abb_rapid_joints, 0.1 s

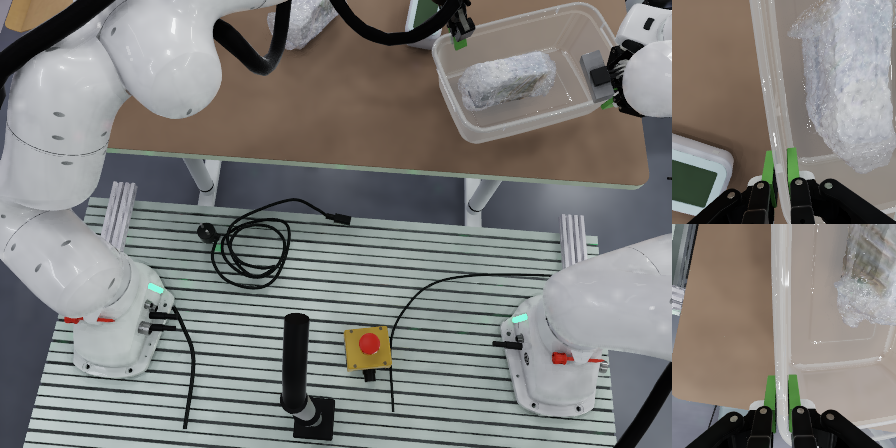R joints 22 -37 -36 -160 -21 137 -105, 383 -463 101, 17 7 -98, 91 37 18, 12. L joints -37 38 -13 -76 -9 124 27, 493 -192 97, -8 -31 -95, -92 -35 19, 13. Camera -217 -9 948, 35 2 -94, 8 -100 1
T_ROB_R: MoveAbsJ [21.6,-36.6,-35.6,-160.3,-21.5,137.3,-104.7], vmax, fine, tool0;
T_ROB_R: g_MoveTo 12.4;
T_ROB_L: MoveAbsJ [-37.0,37.7,-13.2,-76.3,-8.6,123.6,27.1], vmax, fine, tool0;
T_ROB_L: g_MoveTo 13.2;

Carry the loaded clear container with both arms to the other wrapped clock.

T_ROB_R: MoveAbsJ [21.4,-41.1,-32.9,-156.6,-20.2,129.0,-104.4], vmax, fine, tool0;
T_ROB_R: g_MoveTo 0.0;
T_ROB_L: MoveAbsJ [-37.1,36.0,-13.2,-73.0,-8.4,118.5,25.8], vmax, fine, tool0;
T_ROB_L: g_MoveTo 0.2;
